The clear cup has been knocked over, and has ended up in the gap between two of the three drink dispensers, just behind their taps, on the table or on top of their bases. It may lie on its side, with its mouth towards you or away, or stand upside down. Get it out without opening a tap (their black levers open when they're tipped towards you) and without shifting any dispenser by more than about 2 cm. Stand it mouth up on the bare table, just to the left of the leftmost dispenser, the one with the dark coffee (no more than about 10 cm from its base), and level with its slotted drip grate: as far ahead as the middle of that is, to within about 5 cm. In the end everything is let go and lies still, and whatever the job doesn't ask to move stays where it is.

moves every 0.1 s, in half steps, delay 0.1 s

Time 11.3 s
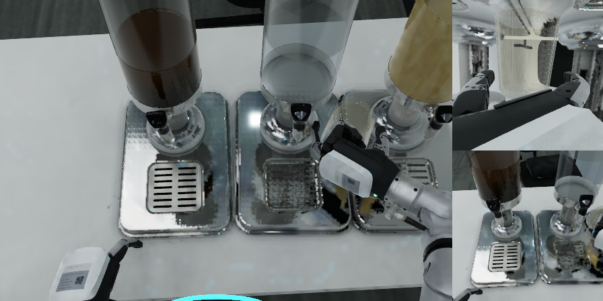C563 R552687353520526595402508518096e563647273 L459702288561577517487488598096e448650210

R508506503
R506504500497502497460
R502504501498502499460
R501504498498500499460
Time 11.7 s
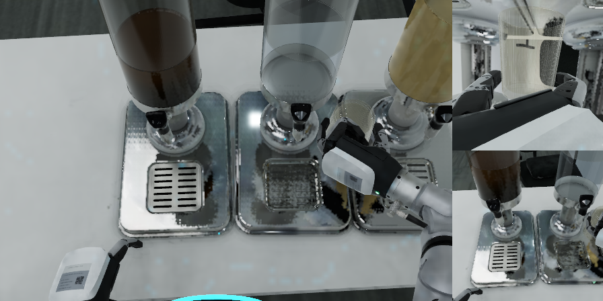C563 R554687354522526594402508520076e562648274 L459702288561577517487488598096e448650210

R499504497498498499460
R497504497498498499460
R498504499498500499460
R500504500
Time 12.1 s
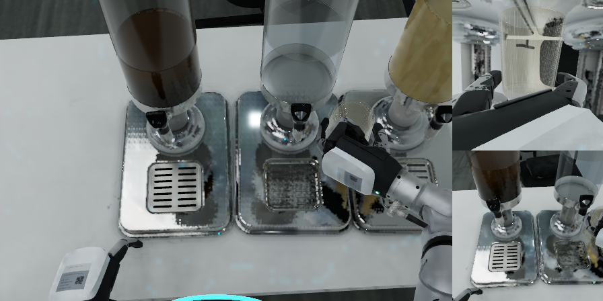C563 R554687354521526594402509520076e562647274 L459702288561577517487488598096e448650210

R499504497
R501504498
R501504498
R501504498
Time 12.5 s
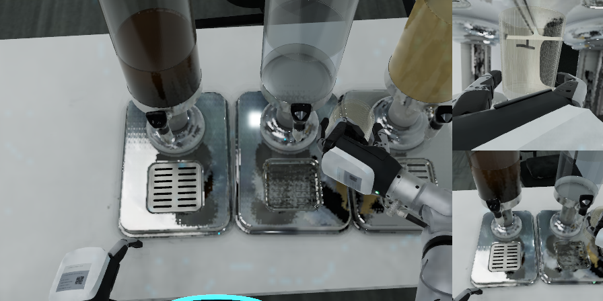C563 R554687354521526594402509520076e562647274 L459702288561577517487488598096e448650210

R498504499
hold
hold
R498496495
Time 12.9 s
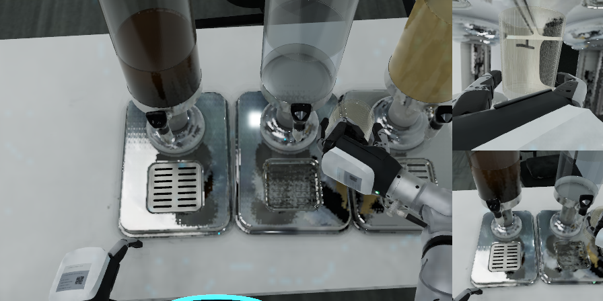C563 R553687354521526594402509520076e563647273 L459702288561577517487488598096e448650210

R498488493
R500480487
R501472485499500502490
R501464475495502509490
